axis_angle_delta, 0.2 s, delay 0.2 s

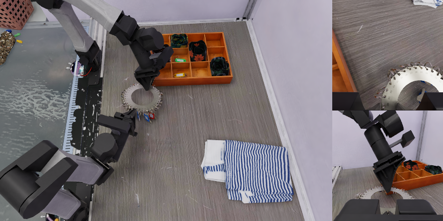R 200 12 100, 38 92 0, 92 -38 1, 2. L 252 143 67, 34 -46 -82, -42 -86 31, 26. Camera 291 -361 832, 3 45 -89, 100 -7 0

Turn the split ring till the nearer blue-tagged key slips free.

right position: 0.8 0.3 2.8; rotation: 0.74 -0.64 -0.19 5.6; gripper: 0.0
left position: -1.1 1.1 -2.2; rotation: 0.15 0.96 0.24 4.1; gripper: 0.0
